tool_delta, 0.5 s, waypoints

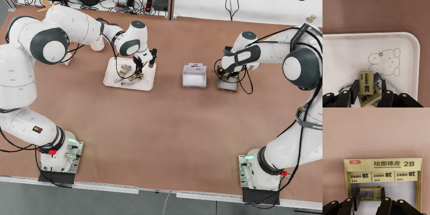R 416 1064 682, 1 100 -2, 99 -1 -16, 39. L -115 1049 692, -7 99 -14, -14 -15 -98, 42. Camera 1085, 2 91 41, 100 -2 0

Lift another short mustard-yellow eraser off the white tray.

R506497504502501500461 L504494503500500500499
